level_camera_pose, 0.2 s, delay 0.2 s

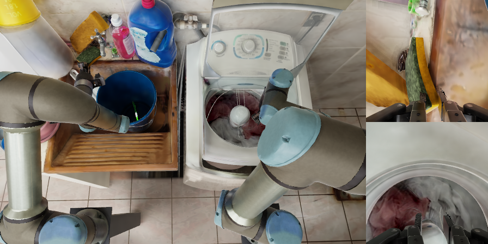R 368 1005 380, 7 99 -12, -85 0 -52, 32. L -457 978 642, -20 44 87, 9 90 -43, 18. Camera 991, 1 94 34, 100 -1 0
R592751345507599488415500448032 L386744411480544587509590457018

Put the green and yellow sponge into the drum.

R592729347504599485412496452032 L387739403480544587509590457000
